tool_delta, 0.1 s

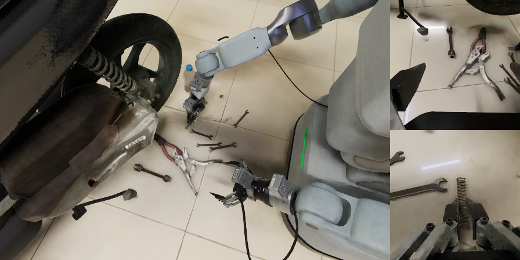R -25 945 522, -25 87 -43, -87 0 50, 11. L 67 713 197, -73 57 38, 43 -4 90, 101. Camera 956, 0 89 46, 100 0 0

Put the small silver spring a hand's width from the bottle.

R503500495500500500489
